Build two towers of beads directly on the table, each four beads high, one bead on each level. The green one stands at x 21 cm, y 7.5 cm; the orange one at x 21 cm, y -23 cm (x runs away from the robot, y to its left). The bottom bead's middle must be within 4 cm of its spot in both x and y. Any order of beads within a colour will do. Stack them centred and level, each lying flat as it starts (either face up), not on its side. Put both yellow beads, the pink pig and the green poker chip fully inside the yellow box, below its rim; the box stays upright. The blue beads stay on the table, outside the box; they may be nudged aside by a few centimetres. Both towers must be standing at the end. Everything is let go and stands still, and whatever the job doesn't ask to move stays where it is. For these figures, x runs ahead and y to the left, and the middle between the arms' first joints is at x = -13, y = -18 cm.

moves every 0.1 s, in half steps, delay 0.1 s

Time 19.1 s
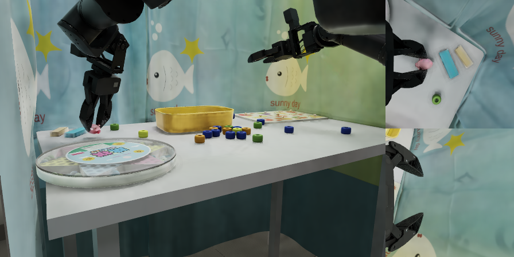C510 R558496568440530574578500563092e642487448 L426540469470593523560500580027e478464387

L538438526502516501490
L543452529502514501490
L551466532502512501490e515516517
L559478537500514500490e519518522
L563488539501514498490
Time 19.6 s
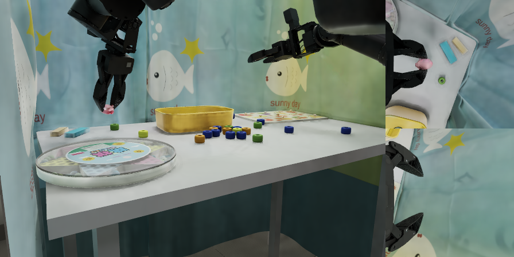C510 R558496568440530574578500563092e642487448 L438531477473593526569500572027e480465389

L560490540500514500490
L563494539500512500490
L564496540500514500490
L565498539502514501490
L564496538502514501490
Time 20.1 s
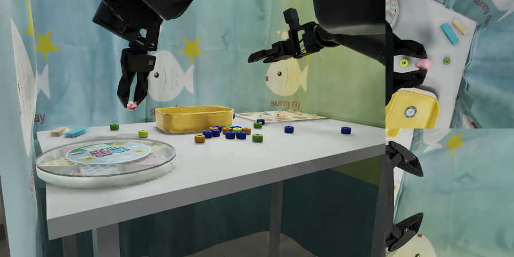C510 R558496568440530574578500563092e642487448 L452530485475592529576500565027e483468394

L564498538500514500490
L564498538500514500490
L564496540500514500490
L564496538500514500490
L564496538500514500490e507498526
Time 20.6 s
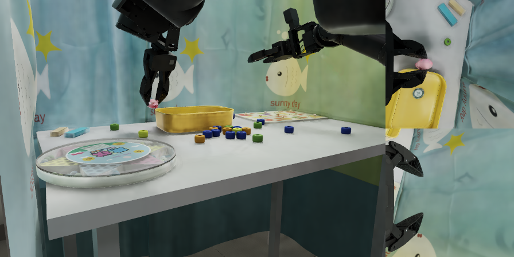C510 R558496568440530574578500563092e642487448 L468529494479592532583500556027e488470400

L562498537500514500490e507496526
L562496537500514500490
L562496537500512500490
L562498537500512500490
L562500537500514500490
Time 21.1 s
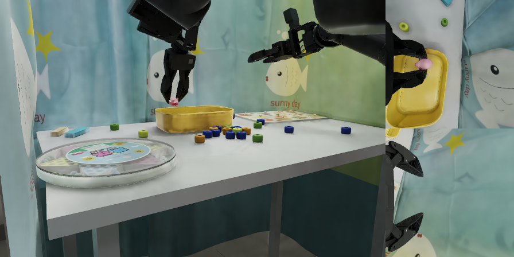C510 R558496568440530574578500563092e642487448 L485529504483592534589500545027e492470408

L562506537500514500490
L562510537499514502490
L559520535499514502490
L557528533500514500490e509490527
L544540523500512500490e503490518
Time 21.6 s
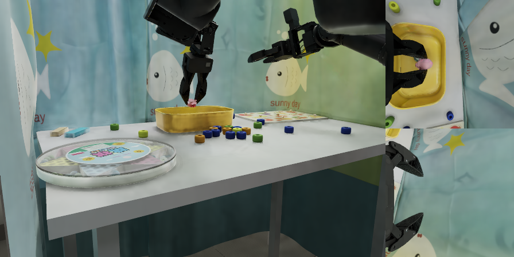C510 R558496568440530574578500563092e642487448 L498533513487592536593499536027e496469414

L528542515499510502490
L518538509499508502490
L515530507499506502490
L508526503499506502490
L503522502
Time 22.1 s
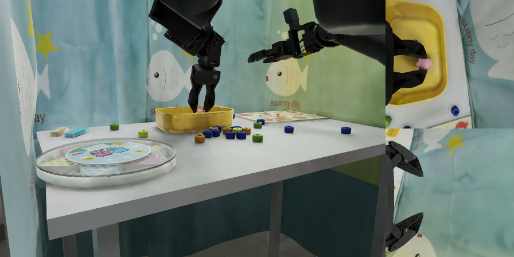C510 R558496568440530574578500563092e642487448 L503542515489592537596500528027e497468417

L502518501500504500490
L502512501
L498510499
L497510501
L498512499e491490504
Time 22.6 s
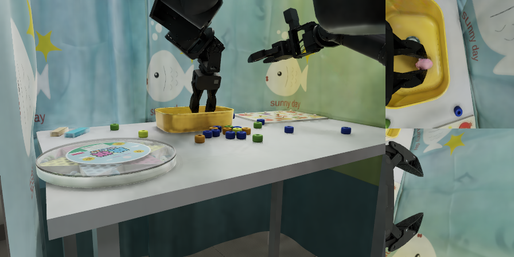C510 R558496568440530574578500563092e642487448 L504545516490592537596500527027e497468418

L498512499e489490503
L494512498499504502490
L497508498
L496502500
L497500498
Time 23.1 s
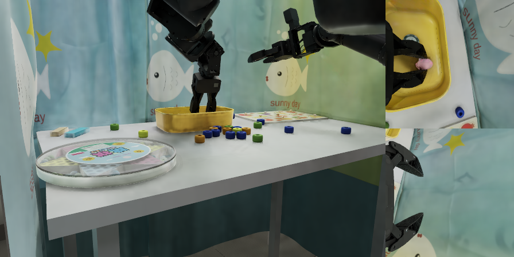C510 R558496568440530574578500563092e642487448 L504547516490592537597500526027e496467418

hold
hold
L498500499499500502516
L498500499500500500516
L500498500500500500513
L500498500500500500505
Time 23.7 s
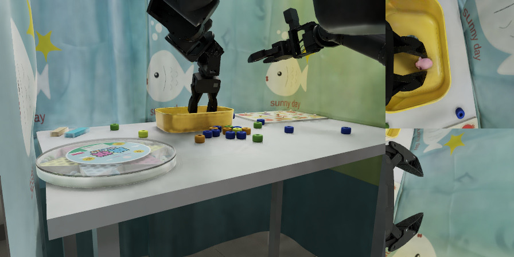C510 R558496568440530574578500563092e642487448 L504547516490592537597500526041e495466418

L498478499
L498456496
L484436488498500499495
L474428477496502500495
L458438469
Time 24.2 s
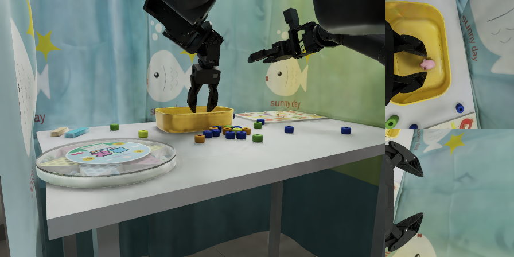C510 R558496568440530574578500563092e642487448 L501534511491593534597500524038e491465415

L455454462500502500500
L451476450497502501500
L450486447496502500500
L450494445
L449500446497500501500e457480452
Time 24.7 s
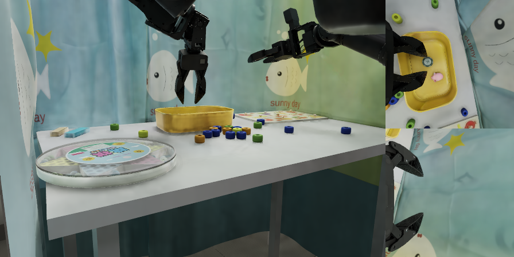C510 R558496568440530574578500563092e642487448 L491529500492594533597500522037e484463408

L452504444496502500500e456474453
L448504444
L450502445496502500500
L451504443
L450502445497502501500
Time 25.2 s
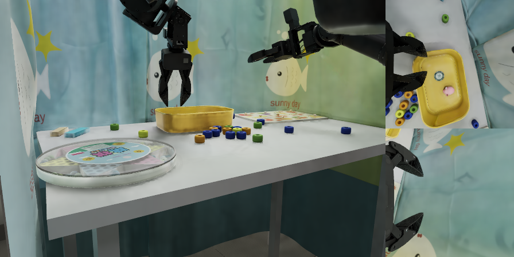C510 R558496568440530574578500563092e642487448 L480530487494595530598499521037e475458396

L449504442494502501500e468466454
L450506445e468462456
L448508444496502502500
L455514448496502500500
L462516455
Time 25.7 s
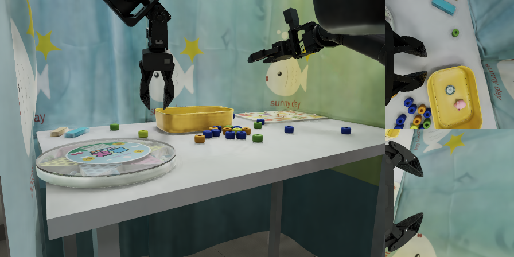C510 R558496568440530574578500563092e642487448 L467532473495596527598500518037e469451386

L470514465497500501500
L478516474
L485516483e490482489
L489516484497502501500e490482494
L488514485
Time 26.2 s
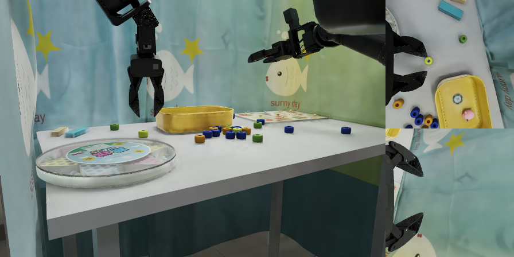C510 R558496568440530574578500563092e642487448 L463536468495597526598500518037e467449382

L493510493
L494510494
L496510495
L497512493
L496512495
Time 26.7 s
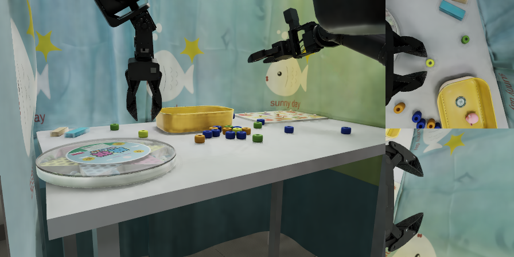C510 R558496568440530574578500563092e642487448 L462538467495597525598500517037e467448381

L496512495
L498510496
L499506497e496492502
Le495492504
L497500498
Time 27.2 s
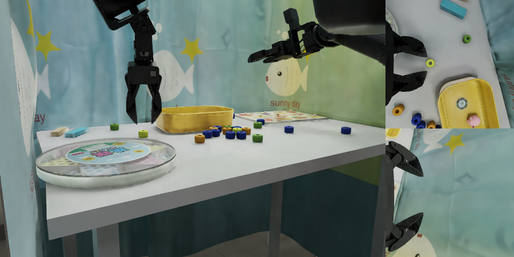C510 R558496568440530574578500563092e642487448 L462540466495597525598500517037e467448381

hold
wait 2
L496510507
L493520515
L498528515
L501530510
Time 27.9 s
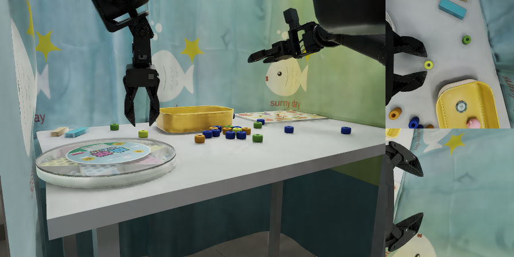C510 R558496568440530574578500563092e642487448 L460543468495597525598501518037e467448383

L502528504
L502528501
L503522499
L504516498
L504508500498500499481
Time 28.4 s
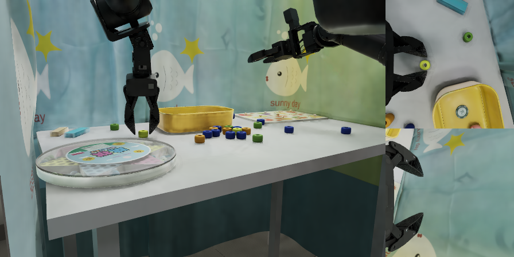C510 R558496568440530574578500563092e642487448 L460548469495597525598501518037e468450384

L503506499498500499481
L502502501500500500486
L502500501500500500493
L502480501500500500493
L503460502500498500493
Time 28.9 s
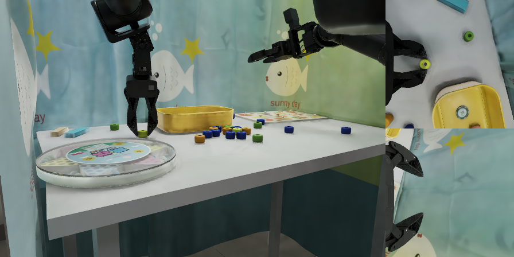C510 R558496568440530574578500563092e642487448 L461547468496597524598500518026e468450385

L505434510502494501490
L509422515502492501490
L522424526503490499490
L531432534502490501504
L545456540502492501500
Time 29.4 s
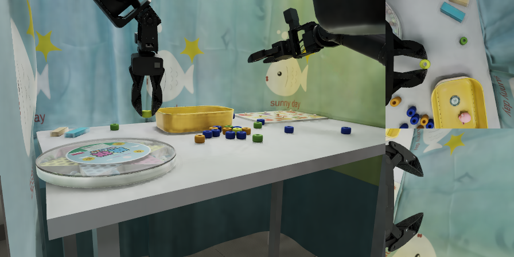C510 R558496568440530574578500563092e642487448 L465531471493597523597501526026e468449386

L552474545503492499490
L556492542501492498490
L558504543500492500490
L558514543500492500504
L559518542501492498500
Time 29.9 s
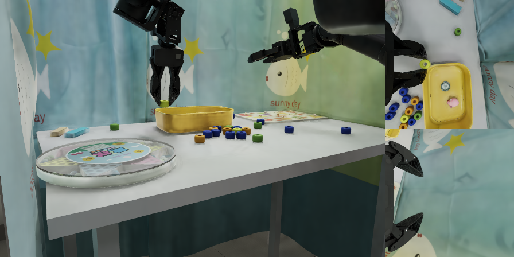C510 R558496568440530574578500563092e642487448 L478529482491597524594501534026e472453394

L558518539501492498490
L559520537498492499490
L558520539498492499490
L558522539499492497490
L555524540501492498490
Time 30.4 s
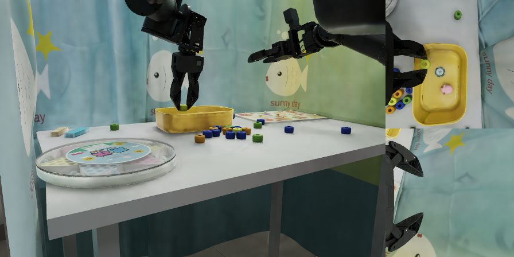C510 R558496568440530574578500563092e642487448 L491534492490597523591500541026e479460403

L554526539500492500490
L551530532500492500490
L541530526500494500490
L530526516498496499490
L523524512498496499490
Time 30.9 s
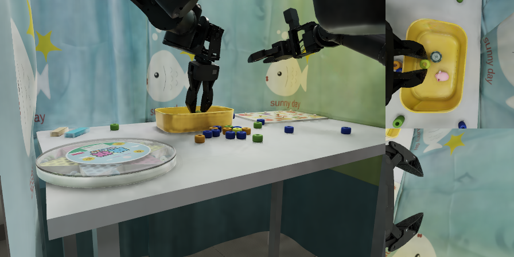C510 R558496568440530574578500563092e642487448 L502540500488597522588500547026e487464410

L517522511
L514520509500496500490
L511518505
L508514503
L504512500
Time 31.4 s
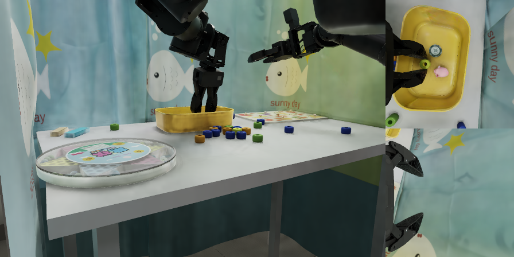C510 R558496568440530574578500563092e642487448 L504544502488597522587500549026e490466412

L502510501
L504510500
L504512500500498500490
L504512500
L503508499e497494505
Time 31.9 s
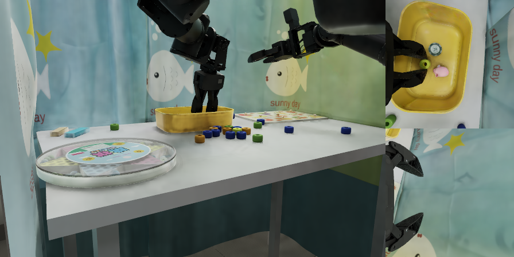C510 R558496568440530574578500563092e642487448 L505547502487597522587500550026e490466413

L503504499e495494504
hold
hold
hold
L499498502500500500514
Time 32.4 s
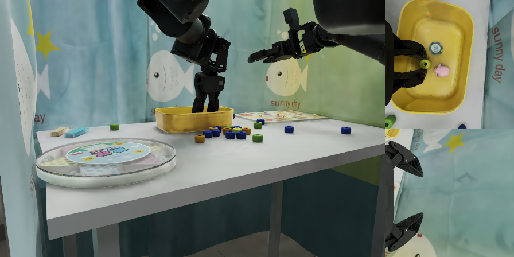C510 R558496568440530574578500563092e642487448 L505547502488597522587500550026e490466413

L499498502500500500512
L500498500500500500510
hold
L497478498
L494458498
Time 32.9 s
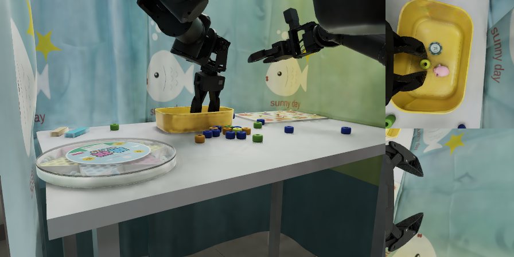C510 R558496568440530574578500563092e642487448 L505546502488597521587500550037e489465412

L474442500505500503500
L459438498508500505500
L443450493507500504500
L439462492508500503500
L433472491507498504500
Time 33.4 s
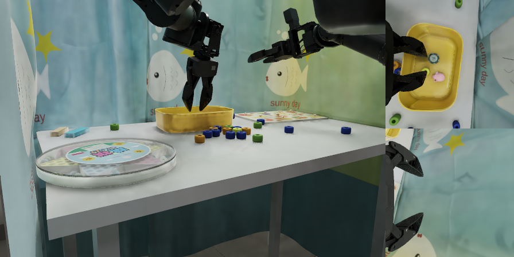C510 R558496568440530574578500563092e642487448 L493533500485595526587500550037e482461407

L431480490507500504500
L431486490507500504500
L426488489507498504500
L429490489507500504500
L428492487507500504500
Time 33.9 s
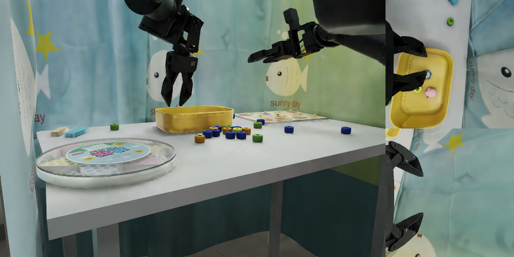C510 R558496568440530574578500563092e642487448 L478531498483593531587499550037e476457400

L428492487506498506500
L428492487504498505500
L429494489505500503500
L426492489507500504500
L426494486507498504500
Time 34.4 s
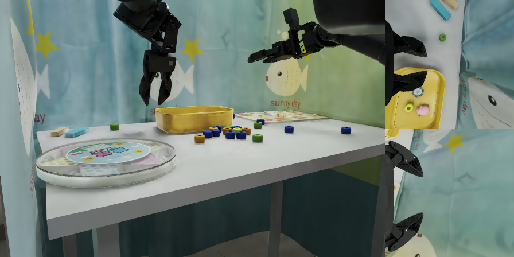C510 R558496568440530574578500563092e642487448 L461530495480591536587500549037e471453395

L426496486505498503500
L426500486504498505500
L428504487506498506500
L436512488505500503500
L448518489503500502500
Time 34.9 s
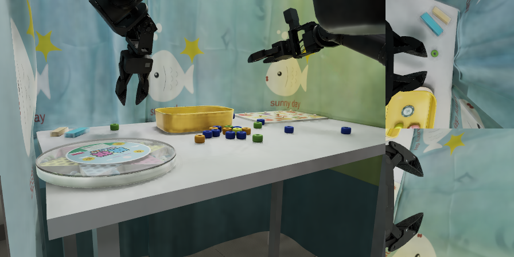C510 R558496568440530574578500563092e642487448 L444530492477588541587499550037e469450391

L460518492e503508495
L474520493503498502500e507514497
L485522498
L490522496
L489516498502500501500
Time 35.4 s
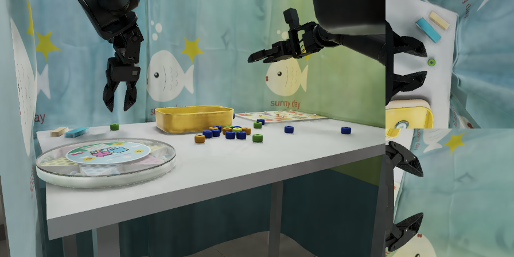C510 R558496568440530574578500563092e642487448 L437535491475587543586500550037e469451389

L496512500
L499512497
L498512496
L498512499
L500514500
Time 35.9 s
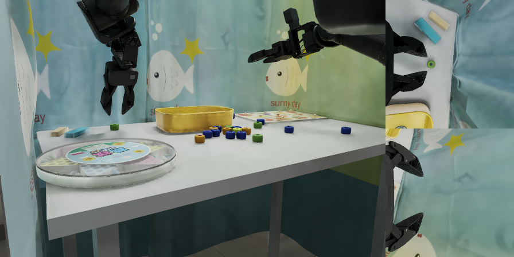C510 R558496568440530574578500563092e642487448 L436537491475586544586500550037e469451389

L502514501
L501508498
L503504499
hold
hold
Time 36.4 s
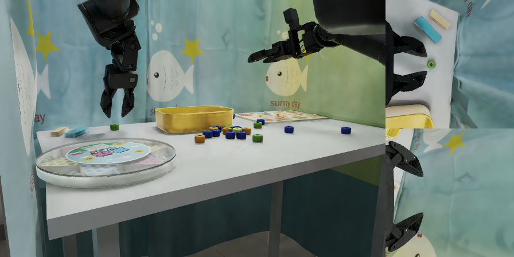C510 R558496568440530574578500563092e642487448 L436539491475586544586500550037e470452392

hold
L494510513
L486516526
L488522526
L492526521
L496532510
L497532505
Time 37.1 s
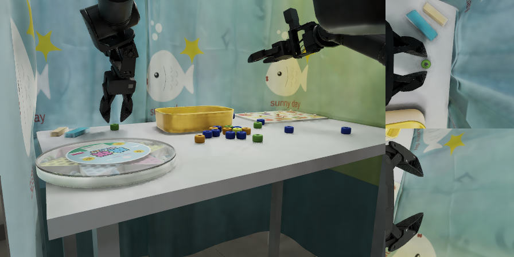C510 R558496568440530574578500563092e642487448 L434546495475586544586500550037e472453397

L499522502
L499514502
L499506502502500501481
L500502500501500503481
L500500500499500502485
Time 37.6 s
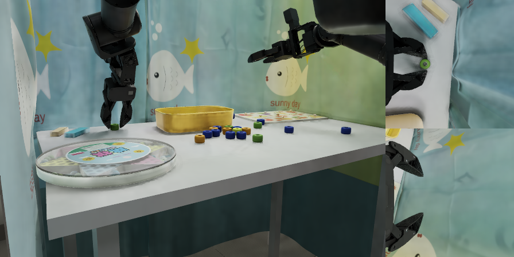C510 R558496568440530574578500563092e642487448 L434548496474586544586500550026e473454398

L498500499500500500493
L503480495500502500493
L507460493500504500493
L522452481500508500490
L536454469500510500490
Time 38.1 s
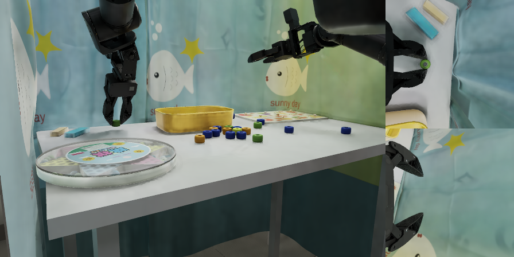C510 R558496568440530574578500563092e642487448 L437541493476586545588500547026e471453392

L548470457500512500504
L551480456502512501500e495500433
L553490453500512500500e500502436
L556496452500512500490
L554498451500512500490
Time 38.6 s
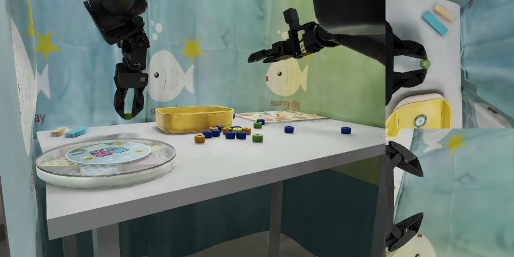C510 R558496568440530574578500563092e642487448 L449538483480586547592500539026e469451378

L557502451500512500504
L554502451500512500500
L556502452498512499500
L556502452497512501490
L556502452499512502490
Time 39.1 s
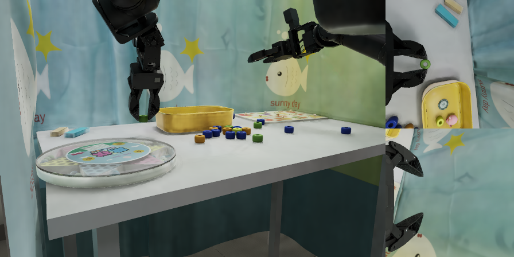C510 R558496568440530574578500563092e642487448 L463538472485586549596500529026e468447366

L557506451500514500504
L556508448500514500500e505482458
L556508448498512499500e506484461
L559508452498512499490
L550514458500512500490
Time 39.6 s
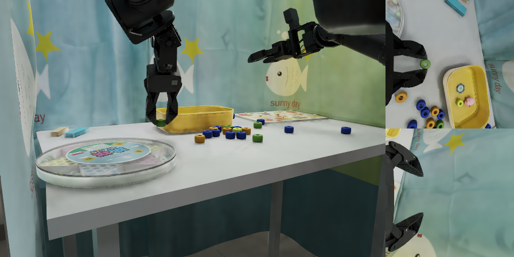C510 R558496568440530574578500563092e642487448 L477539460490586550598500518026e469442357

L543518461500510500504
L536518466498506499500
L527518477498506499500
L517520485500506500490
L515518488
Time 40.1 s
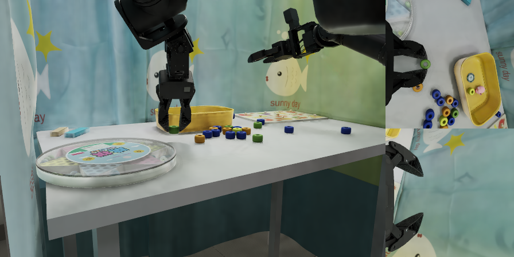C510 R558496568440530574578500563092e642487448 L485543454494586551599500511026e469440354

L512516489498502499504
L510512492
L505512496
L502512497500502500490
L502512497
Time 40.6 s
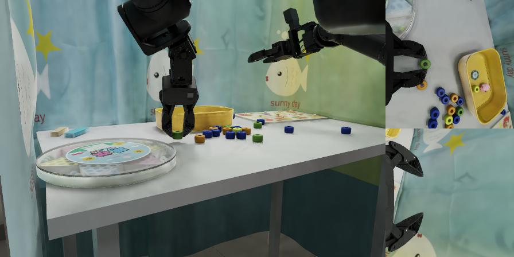C510 R558496568440530574578500563092e642487448 L486546452495586551600500510026e470441354

L502512497500502500504
L504512498
L501508498
L501504498500500500490
hold
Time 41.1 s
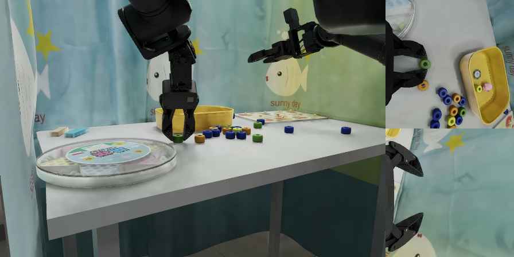C510 R558496568440530574578500563092e642487448 L486548452495586551600500509026e470442354

L502502501500500500504
hold
hold
L498500499500500500490
hold
